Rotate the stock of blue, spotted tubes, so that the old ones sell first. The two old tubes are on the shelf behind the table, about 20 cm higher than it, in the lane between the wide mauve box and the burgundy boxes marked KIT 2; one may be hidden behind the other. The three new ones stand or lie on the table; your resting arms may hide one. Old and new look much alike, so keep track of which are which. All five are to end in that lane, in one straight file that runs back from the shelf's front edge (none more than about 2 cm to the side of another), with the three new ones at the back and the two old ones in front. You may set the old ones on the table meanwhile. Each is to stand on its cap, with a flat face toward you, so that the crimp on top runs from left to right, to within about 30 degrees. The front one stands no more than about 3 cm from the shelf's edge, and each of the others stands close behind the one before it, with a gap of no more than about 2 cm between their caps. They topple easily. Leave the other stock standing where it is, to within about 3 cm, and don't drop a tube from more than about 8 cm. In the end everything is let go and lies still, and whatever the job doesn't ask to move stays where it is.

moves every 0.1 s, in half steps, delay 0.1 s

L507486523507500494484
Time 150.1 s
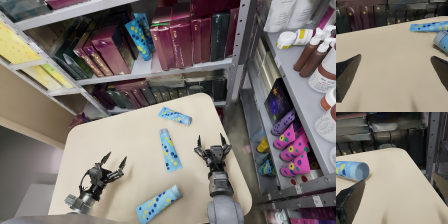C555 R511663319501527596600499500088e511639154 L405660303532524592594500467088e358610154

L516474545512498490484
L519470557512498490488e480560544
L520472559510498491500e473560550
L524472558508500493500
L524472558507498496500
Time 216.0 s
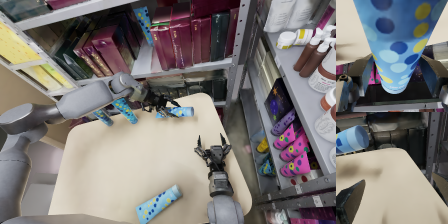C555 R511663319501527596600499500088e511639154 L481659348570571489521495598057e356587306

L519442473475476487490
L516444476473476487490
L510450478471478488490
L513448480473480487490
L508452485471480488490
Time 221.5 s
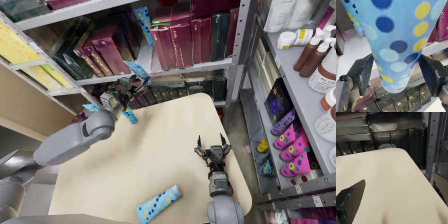C555 R511663319501527596600499500088e511639154 L446618380540516590588521457057e333614278

L492484515490490495490
L492486515490490495490
L489486514493490496490
L496488507499494496490
L499490504e500490506
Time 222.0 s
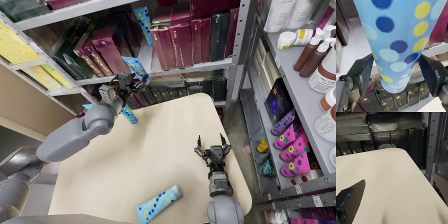C555 R511663319501527596600499500088e511639154 L444616382534522591591515462057e336615281

L499494502e497488505
L499496502
L497494503
hold
hold
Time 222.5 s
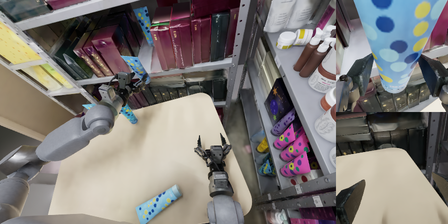C555 R511663319501527596600499500088e511639154 L444616382534521592592515463057e336614282

hold
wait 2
L493498511487492498490
L487496520475482495490
L495480518488486493490
L496480516488488495490e521474534
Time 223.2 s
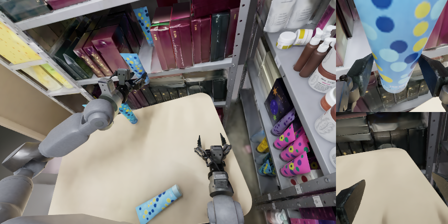C555 R511663319501527596600499500088e511639154 L443615385527530592595508469057e341614286

L492494515482486497490e520462540
L496478520487486498490
L499490511491492498490
L500486513484488496490e525464534
L496482516475480495490e540448551
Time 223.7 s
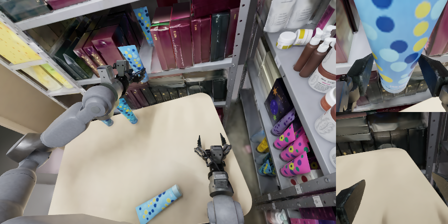C555 R511663319501527596600499500088e511639154 L441616387518545588598501480057e346609293

L501470516489488499490
L501486510
L499504502
hold
hold
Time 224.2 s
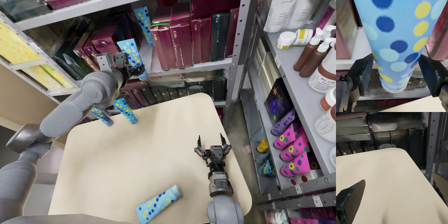C555 R511663319501527596600499500088e511639154 L441612389513548586599500485057e351603299

hold
L502508527
L503514553499498498490
L501512566
L504506570e511458522
L502502570e509448522
L498498571
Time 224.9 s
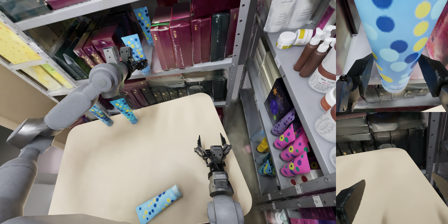C555 R511663319501527596600499500088e511639154 L443614404514549586599499485057e354600302

L500500571
L504504570
L500504571e527468519
L500504569e527464519
L498498571
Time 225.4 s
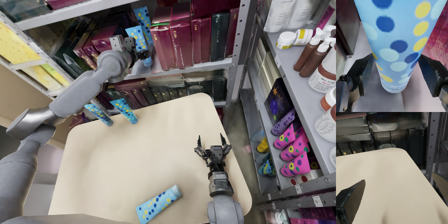C555 R511663319501527596600499500088e511639154 L444615421514549586599499485057e361593307

L500500571
L500502571
L498504571
L499502565e543468516
L496500556e538468514
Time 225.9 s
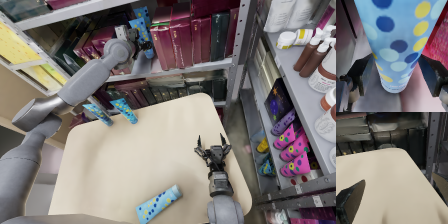C555 R511663319501527596600499500088e511639154 L446616438514549586599498485057e370588311

L495496547
L496498528
L498500521
L501500523
L502498522e518478505
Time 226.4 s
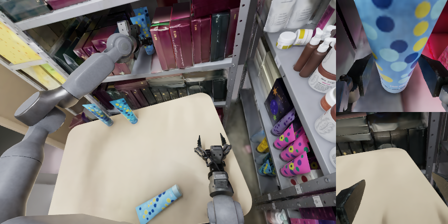C555 R511663319501527596600499500088e511639154 L446616446513549586599499485057e377584313

L499498519e514478504
L496494514
L499500511
L503506510
L503510510
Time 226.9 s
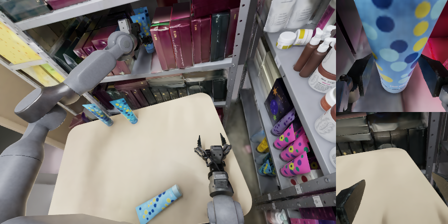C555 R511663319501527596600499500088e511639154 L446616449513549586599499486057e380581313

L503510510
L500510506e504492501
L500508500e500490500
L499508498
L499508498
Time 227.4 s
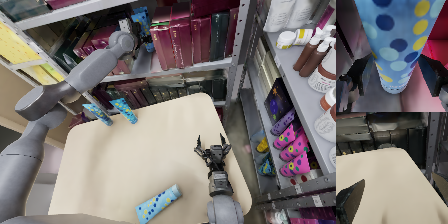C555 R511663319501527596600499500088e511639154 L446616450513548587599499486057e381580314

L499508498
L499508498
L499508498
L499508498
L499508498498500501526
L499506498498502501526
L500506500500500500523
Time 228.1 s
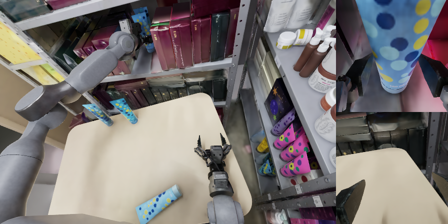C555 R511663319501527596600499500088e511639154 L446618450513549586599499485074e381580314

L499494502502500499508
L502494501
L504494501
L502494499
L500496500
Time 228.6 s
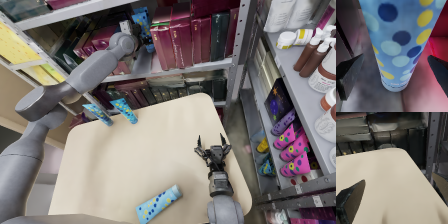C555 R511663319501527596600499500088e511639154 L446618450513549586599499485082e380580313

L499496482
L495494464
L500494444
L507494433
L507492427
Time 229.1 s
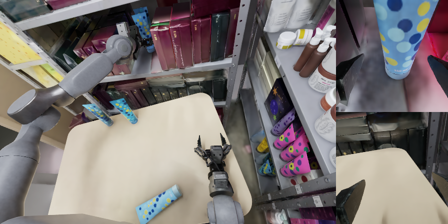C555 R511663319501527596600499500088e511639154 L444616441512548587599499487082e372581312

L506492423
L506492421
L510496449
L508496450
L498494438
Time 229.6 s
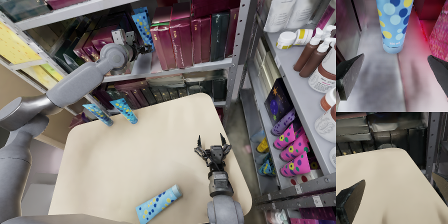C555 R511663319501527596600499500088e511639154 L443614426513548587599499486082e361582308

L498492425
L507494448
L505496448
L496494437
L498492423
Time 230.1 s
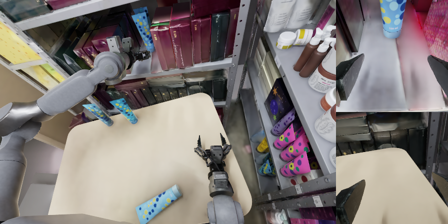C555 R511663319501527596600499500088e511639154 L441612411512548587599499486082e353583305

L505494446
L507498460504512505500
L499498463509518510500
L500504466510526514500
L507508473511532516500
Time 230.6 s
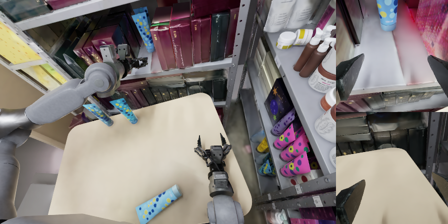C555 R511663319501527596600499500088e511639154 L442611400521544587596506474082e344583300

L502510479513532515500
L502512479513532515500
L507516473511534517500
L507516473513532517500
L506518471513532515500
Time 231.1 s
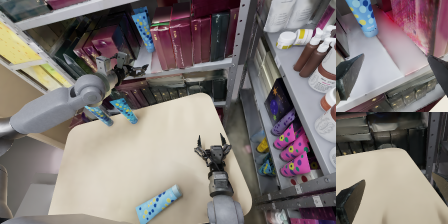C555 R511663319501527596600499500088e511639154 L444612395541537583582524449082e333580292

L507520467511532516500e469480472
L505518467511530517500e471480473
L509516466513532517500
L509520462513532515500
L505522461513530515500
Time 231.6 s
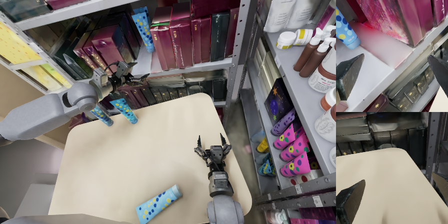C555 R511663319501527596600499500088e511639154 L446616387559535573560542432082e326577285

L508520458511532516500
L510520457511532516500
L508518458513530515500
L506522457513530517500
L505522455513532517500
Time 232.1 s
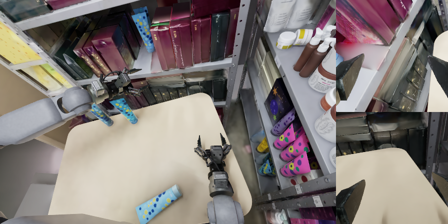C555 R511663319501527596600499500088e511639154 L449621375573537558530558425082e322575281

L507520452513532515500
L505522453511530516500e490506488
L507522452511530516500e493508490
L508518450513530515500
L505520448513530515500
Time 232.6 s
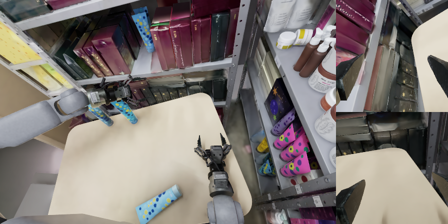C555 R511663319501527596600499500088e511639154 L452626362581543540499569428082e320575278

L508520443513532515500
L509520441513532517500
L507518441513532517500
L509516439513532515500
L508518437513532515500e500506500
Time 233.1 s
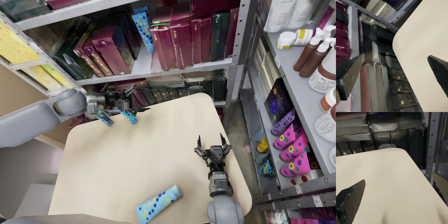C555 R511663319501527596600499500088e511639154 L454630348583551522469575442082e320573278

L508520435513532517500e501508502
L510516434513532515500
L510514434513532515500
L509516433513534515500
L508518431513534517500
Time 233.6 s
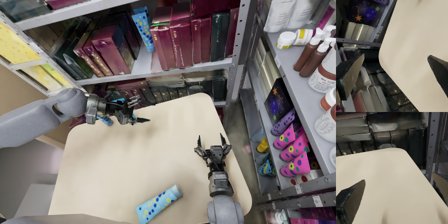C555 R511663319501527596600499500088e511639154 L455635332579561505444575464082e321573279

L507518431513532517500
L508514429513534515500
L508516429511534516500e511506516
L506518429513534517500e513508517
L508514429513534515500
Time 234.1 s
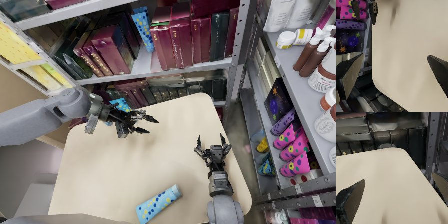C555 R511663319501527596600499500088e511639154 L456640316568573492426567492082e324572282

L507514425513534515500
L505514427515534514500
L503516426513534517500
L503516426513534517500
L503516426513534515500e530500531
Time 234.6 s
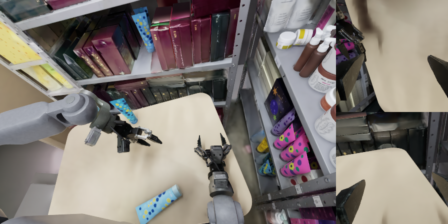C555 R511663319501527596600499500088e511639154 L457644299553584485420555523082e329570288

L500510452507520508500e518506518
L502508458506518507500
L498510459509520510500
L502510451507522510500
L500506471504512507500
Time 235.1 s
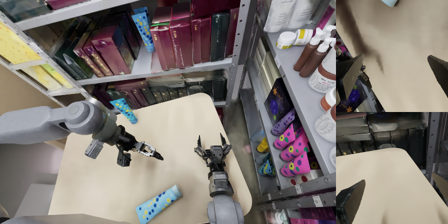C555 R511663319501527596600499500088e511639154 L457646287542589482421546542082e334569293

L499506477504510505500
L498506478504512505500
L499508475504512505500
L498506480504510505500
L499506482503508503500
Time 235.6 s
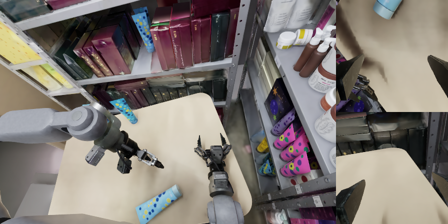C555 R511663319501527596600499500088e511639154 L457648283537591482423541550082e339567296

L499504482503508503500
L499506482504508505500
L499504484503506503500
L499502490
L498502494
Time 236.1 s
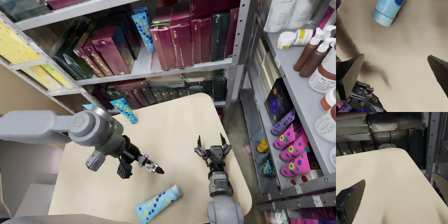C555 R511663319501527596600499500088e511639154 L457648279534592483425538555082e342566299

hold
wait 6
L499516482504514507500
L497534463510526512500
L498540451512532513500
L494540452511530516500
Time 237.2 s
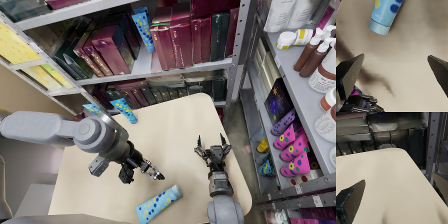C555 R511663319501527596600499500088e511639154 L457654274525596485432529567082e350566303

L496540453511530516500
L498542457512530513500
L498544457510530514500
L496544457510530514500
L497546463509522510500
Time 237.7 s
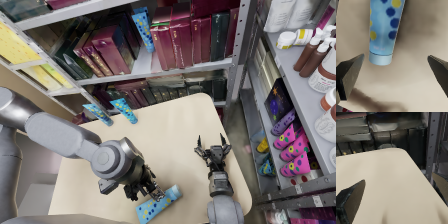C555 R511663319501527596600499500088e511639154 L456664264510599491450512586082e369568311

L498550465504514507500
L497532476502508506500
L499530482
L500534487
L497536484
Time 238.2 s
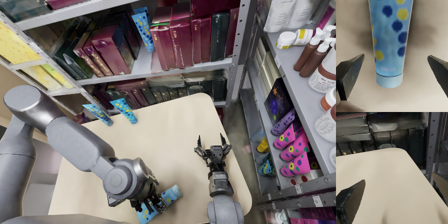C555 R511663319501527596600499500088e511639154 L456674258506600494455508589082e380573314

L499520490
L500516494
L503518497
L501520496
L501518496
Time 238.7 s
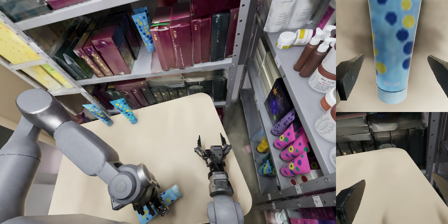C555 R511663319501527596600499500088e511639154 L456679257506600494455508589082e381578314

L501516496
L503516495
L503516495
L501510498e495518497
L499504498498500499460e491512498
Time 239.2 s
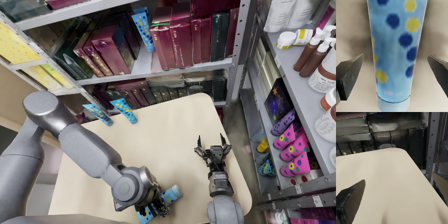C555 R511663319501527596600499500088e511639154 L456682256505600494455508589082e382581314

L502502501498500499460
L501500502500500500460
L501500502500500500460
L501500502500500500460
L500500500500500500460
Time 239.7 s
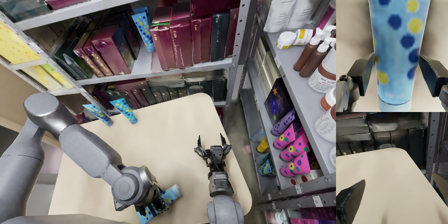C555 R511663319501527596600499500088e511639154 L456682256506600493456509589057e380581313

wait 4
L501476504499494496490
L502450506496490493490
L509438522491484484490
L511440538487478477490
L507446552487474477490
